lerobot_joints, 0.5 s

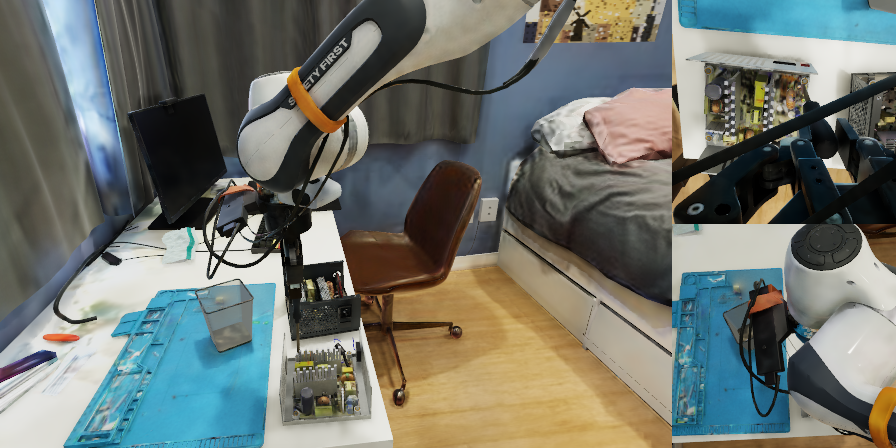R joints 36 20 -9 -111 3 131 132, 542 289 172, -1 0 -100, 96 -26 -1, 21. Camera -1 456 535, 83 -38 -40, -43 -90 -2
{"j1.pos": 36.2, "j2.pos": 19.6, "j3.pos": -8.6, "j4.pos": -111.3, "j5.pos": 2.9, "j6.pos": 130.7, "j7.pos": 132.0, "grip.pos": 24}

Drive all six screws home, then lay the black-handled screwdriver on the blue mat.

{"j1.pos": 37.3, "j2.pos": 8.6, "j3.pos": -6.7, "j4.pos": -111.7, "j5.pos": 0.5, "j6.pos": 120.2, "j7.pos": 120.2, "grip.pos": 0}
